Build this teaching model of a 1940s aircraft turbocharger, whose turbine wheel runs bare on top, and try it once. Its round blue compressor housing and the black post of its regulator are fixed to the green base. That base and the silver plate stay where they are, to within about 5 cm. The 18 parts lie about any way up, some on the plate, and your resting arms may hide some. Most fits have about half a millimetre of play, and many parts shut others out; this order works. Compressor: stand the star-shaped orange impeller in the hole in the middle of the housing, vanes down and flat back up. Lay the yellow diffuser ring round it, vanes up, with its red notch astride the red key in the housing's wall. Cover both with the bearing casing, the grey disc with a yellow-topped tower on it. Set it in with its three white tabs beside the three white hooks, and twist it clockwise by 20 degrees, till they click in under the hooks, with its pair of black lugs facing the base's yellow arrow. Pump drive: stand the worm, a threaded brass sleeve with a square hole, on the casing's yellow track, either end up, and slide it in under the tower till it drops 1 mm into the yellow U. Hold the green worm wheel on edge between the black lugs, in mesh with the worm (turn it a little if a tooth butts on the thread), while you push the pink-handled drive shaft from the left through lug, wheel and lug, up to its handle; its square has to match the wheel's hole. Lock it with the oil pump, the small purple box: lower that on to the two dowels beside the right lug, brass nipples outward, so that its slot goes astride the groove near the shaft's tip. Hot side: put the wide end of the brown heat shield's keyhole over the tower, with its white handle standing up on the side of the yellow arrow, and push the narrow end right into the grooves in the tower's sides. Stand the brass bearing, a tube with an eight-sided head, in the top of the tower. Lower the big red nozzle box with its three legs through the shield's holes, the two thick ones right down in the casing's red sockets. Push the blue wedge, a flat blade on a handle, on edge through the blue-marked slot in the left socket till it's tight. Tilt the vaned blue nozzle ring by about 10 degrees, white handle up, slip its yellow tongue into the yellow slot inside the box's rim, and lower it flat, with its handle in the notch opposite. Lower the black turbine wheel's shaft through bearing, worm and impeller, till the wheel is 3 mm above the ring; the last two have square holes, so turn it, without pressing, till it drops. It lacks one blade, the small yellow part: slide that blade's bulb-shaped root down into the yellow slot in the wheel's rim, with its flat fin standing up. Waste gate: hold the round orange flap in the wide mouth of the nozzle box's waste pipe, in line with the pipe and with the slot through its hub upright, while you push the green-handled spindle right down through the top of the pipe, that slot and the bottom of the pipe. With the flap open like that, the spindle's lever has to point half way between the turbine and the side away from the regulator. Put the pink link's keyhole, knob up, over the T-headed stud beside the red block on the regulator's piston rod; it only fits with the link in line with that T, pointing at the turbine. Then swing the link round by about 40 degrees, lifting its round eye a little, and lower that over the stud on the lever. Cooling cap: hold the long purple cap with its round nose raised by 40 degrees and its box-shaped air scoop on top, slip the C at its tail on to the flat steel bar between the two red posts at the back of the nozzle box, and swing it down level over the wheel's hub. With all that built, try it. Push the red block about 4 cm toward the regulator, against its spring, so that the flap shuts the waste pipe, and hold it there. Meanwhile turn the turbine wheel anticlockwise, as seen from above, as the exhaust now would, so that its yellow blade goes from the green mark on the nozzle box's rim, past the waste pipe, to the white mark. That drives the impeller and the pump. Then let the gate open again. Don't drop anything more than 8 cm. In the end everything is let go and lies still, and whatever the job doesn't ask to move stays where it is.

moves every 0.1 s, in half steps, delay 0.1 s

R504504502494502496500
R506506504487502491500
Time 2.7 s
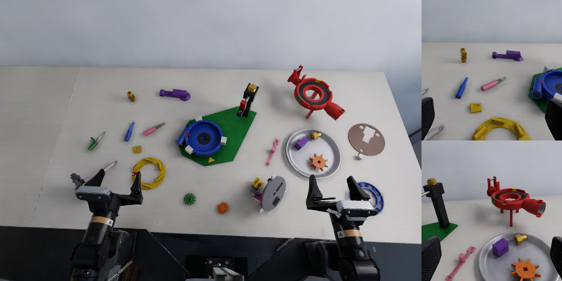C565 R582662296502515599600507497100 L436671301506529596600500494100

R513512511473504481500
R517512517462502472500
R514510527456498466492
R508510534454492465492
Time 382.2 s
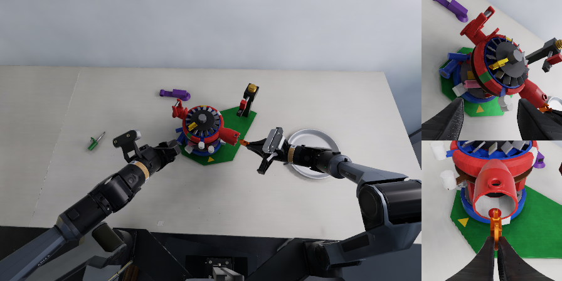C565 R530684329423548542547499588003 L471658316532562571584446509047

R481498513504502502498
R479498515
R483496513
R488496509
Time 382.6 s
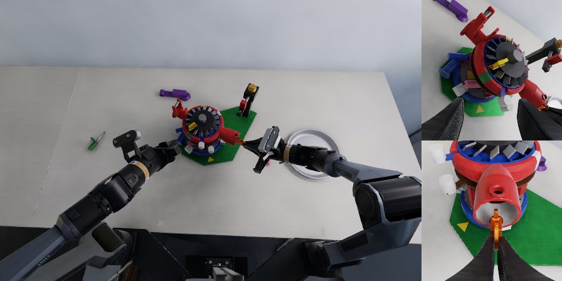C565 R527685330423548542547498588003 L471658316532562571584446509047

R492498508
R492498508
R492498508
R488498509
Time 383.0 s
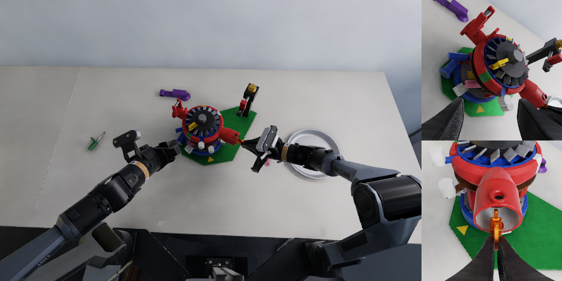C565 R526684330423547542547498588003 L471658316532562571584446509047

R490498509
R490498509
R492498508
R492498508
R492498508
R492498508
R492498508
R492498508
R492498508
R490498509
R492498508
R492498508
R492498508
R496498504
R500500500500500500498
R504500500
R508498502
R508498502
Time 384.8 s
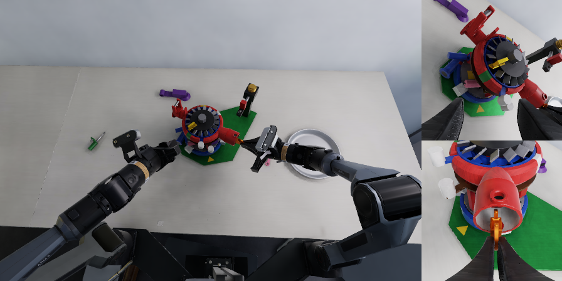C565 R526684330423548542547498588003 L471658316532562571584446509047

R506498502
R504498502
R504496502
R504496502
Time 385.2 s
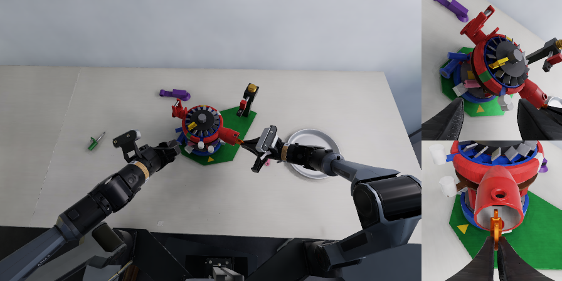C565 R526685330423548542547497588003 L471658316532562571584446509047

R504496502
R502496502
R502496500
hold
hold
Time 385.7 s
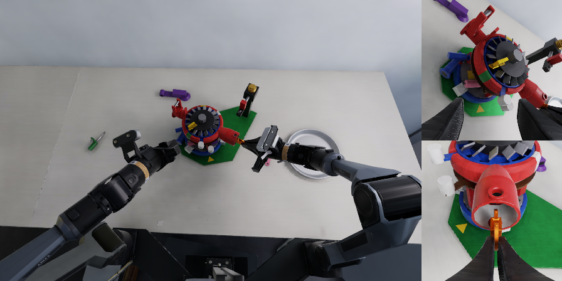C565 R527685331423548543547498588003 L471658316532562571584446509047

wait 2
R496498500500502498498
R496500504
R494500504
R492500506
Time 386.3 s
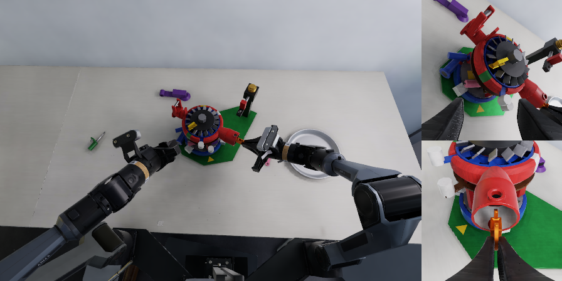C565 R527684330423548543547498588003 L471658316532562571584446509047

R488500507
R488500509
R492500508
R496502508
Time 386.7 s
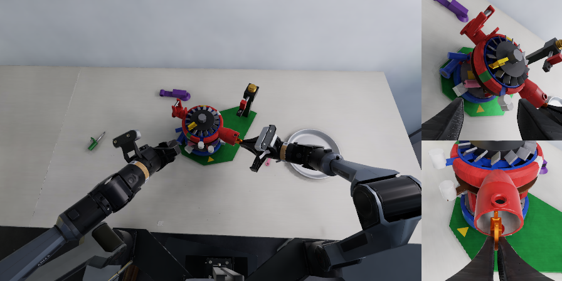C565 R525684331423548542547498588003 L471658316532562571584446509047

R498504506
R500504506
R500504506
R500504506
R500504506
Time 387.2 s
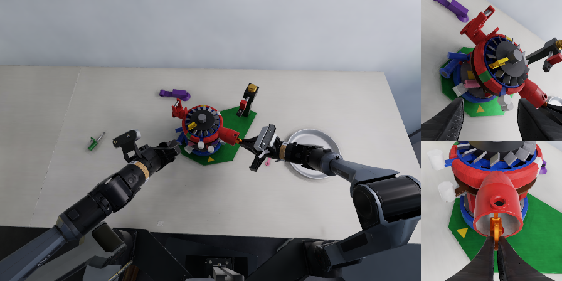C565 R525684331423548543548498588003 L471658316532562571584446509047

R500502504
hold
hold
hold
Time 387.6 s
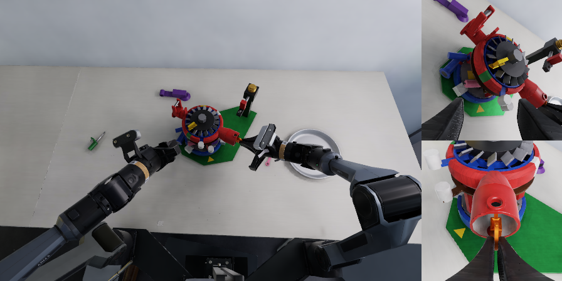C565 R525684332424548544548497588003 L471658316532562571584446509047

R494502502
R488500507502500502498
R486500507
R486500505
R492500502
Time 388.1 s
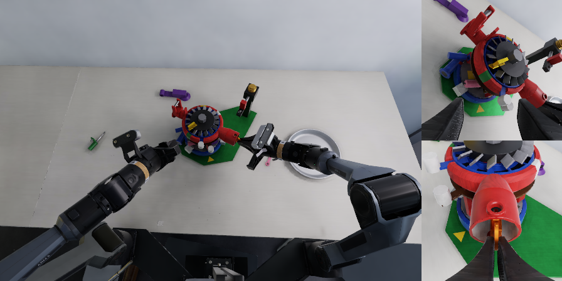C565 R523684333424547544549498587003 L471658316532562571584446509047

hold
hold
hold
L487510511490490499500
L473520520482480495500
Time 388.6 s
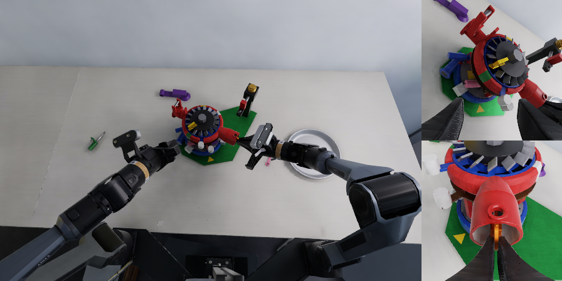C565 R522684333424547544549497587003 L471657316532562571584446510047

L442538537467456486495
L419554551455438477495
L401560558448426467493
L393558560448422461495
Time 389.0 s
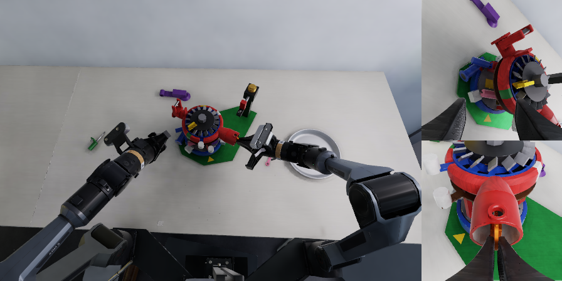C565 R522684333424547544548497587003 L459664324517575564568444547041

L389554558453420453494
L385546559459420446500
L379540555469420442495
L373536553476420437500
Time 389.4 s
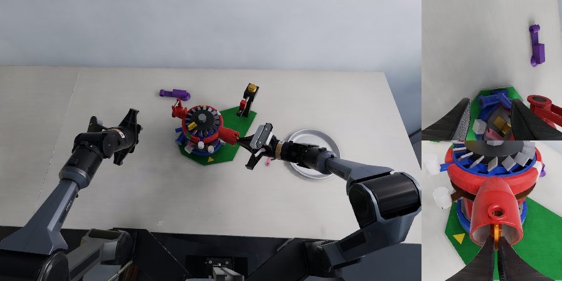C565 R522684333424547544548497587003 L439672335512585551521448583034

L363530550486420435500
L352524546494420434500
L346524537500422436500
L341524527505426438500
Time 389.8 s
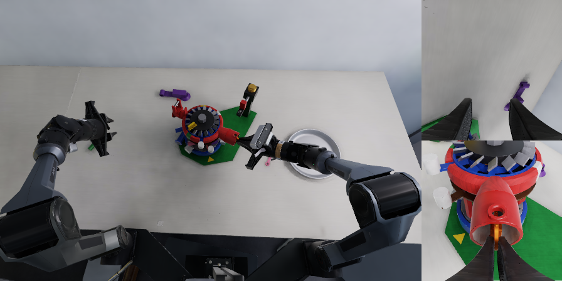C565 R522684333424547544548497587003 L414677343518583552462457582032

L358554506501432440500
L377580487497438442500
L410610467491446440500
L430624458489450441500
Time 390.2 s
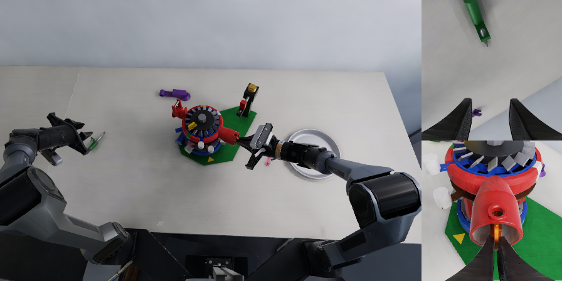C565 R522684333424547544548497587003 L391690342522579558423477560032

L454604461489460453500
L470580464492470462500
L487544477497484478500
L499520488499492488500
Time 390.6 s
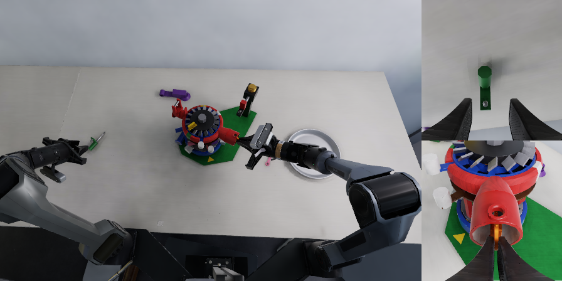C565 R522684333424547544548497587003 L383705336527577558411498545032

L504506494500496494500
L504502496502498494500
L506502496502498494500
L506502496
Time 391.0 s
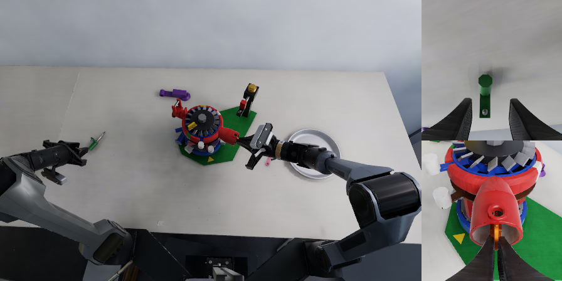C565 R522684333424547544548497587003 L383705336528577558410499544032

L504502496
L504502498
hold
hold
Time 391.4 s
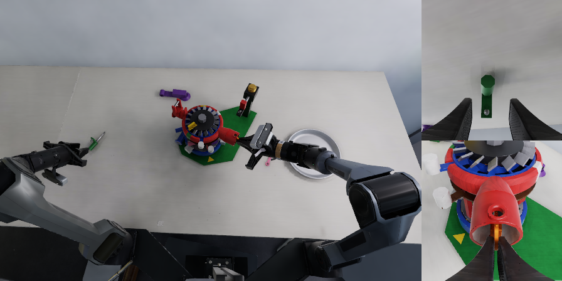C565 R522684333424547544548497587003 L384706335529576558410500544032

hold
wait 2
L503514512498500504500
L505528524496502506500
L510540535496502506500
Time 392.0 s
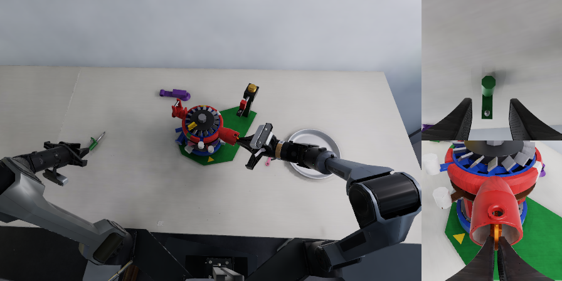C565 R522684333424547544548497587003 L384708336529576558410501543032

L512544543498504506500
L512532537
L510520528500502502500
L503508518
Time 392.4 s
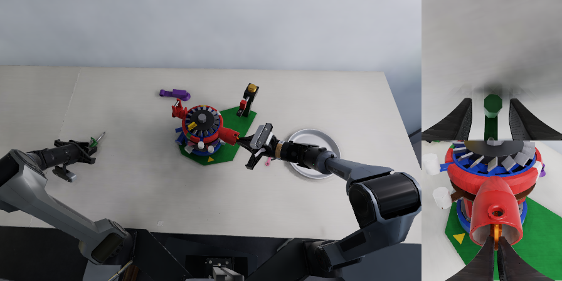C565 R522684333424547544548497587003 L388714340530577556411501545032

L499502512
L499500510
L498500508
L498500508
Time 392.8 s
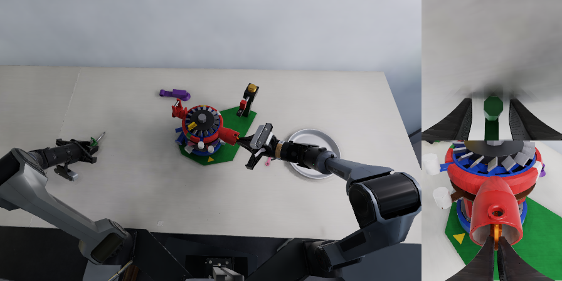C565 R522684333424547544548497587003 L388714341530577556411501546032

L498500506
L496500504
hold
hold
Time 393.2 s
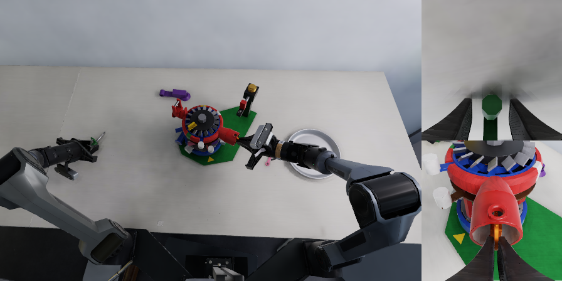C565 R522684333424547544548497587003 L388714342530577556411501545032

hold
hold
hold
L500500500500502502474
L500500498500502500474
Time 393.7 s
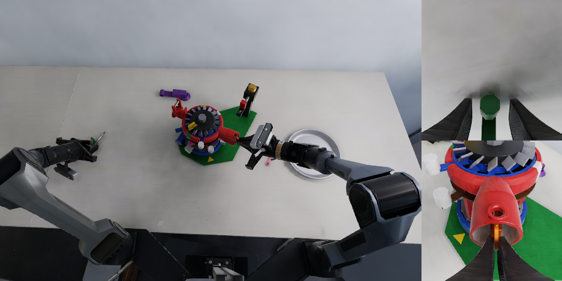C565 R522684333424547544548497587003 L387714342529577556411501545019

L500502498500500500488
L500500498500500500493
L500500498500502500493
L500500498500500500493
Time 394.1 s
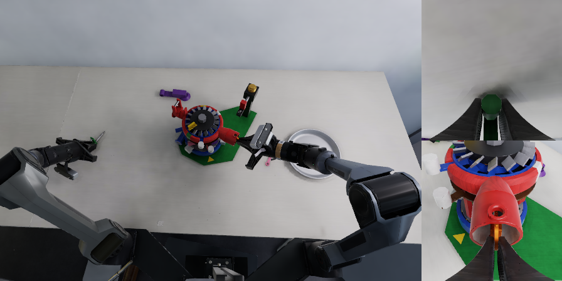C565 R522684333424547544548497587003 L387714342529577556411501545014

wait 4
L504492498
L506482496498500496490
L510456505502510504490
L515432515509518512490
L525404549522540533490
L534388574533558548490
